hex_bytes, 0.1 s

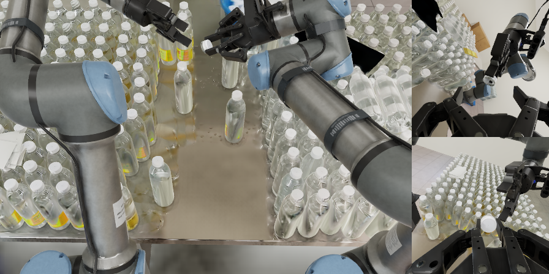R 12 641 749, -85 51 13, -4 -32 95, 29. L -42 642 782, 84 21 -51, -5 -89 -45, 88. Camera 1077, 0 80 59, 100 0 0

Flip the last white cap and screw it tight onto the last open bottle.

8138057EE88678C780FF480A80F7D78527F08A4004
